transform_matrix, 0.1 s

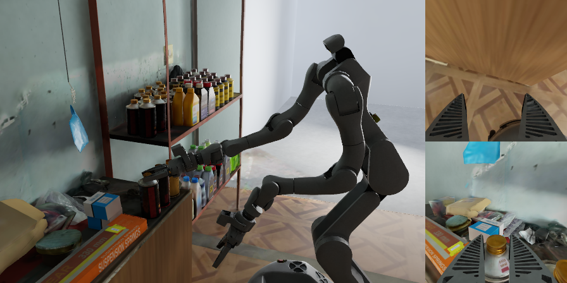R 794 45 -54, 91 32 -26, 33 -94 0, 55. L 447 216 -323, 51 -2 -86, -1 -100 2, 119. Base. Camera 283 1613 706, 12 -93 -34, -99 -13 0
right matrix: 0.244 0.330 0.912 0.794 0.085 -0.944 0.319 0.045 0.966 0.000 -0.259 -0.054; gripper: 0.055
left matrix: 0.861 -0.007 0.509 0.447 0.002 -1.000 -0.017 0.216 0.509 0.015 -0.861 -0.323; gripper: 0.119
base: 0.000 0.000 0.000

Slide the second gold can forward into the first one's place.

right matrix: 0.235 0.319 0.918 0.783 0.080 -0.948 0.309 0.040 0.969 0.001 -0.248 -0.036; gripper: 0.056
left matrix: 0.860 -0.007 0.510 0.447 0.002 -1.000 -0.017 0.216 0.510 0.015 -0.860 -0.323
base: 0.000 0.000 -0.001
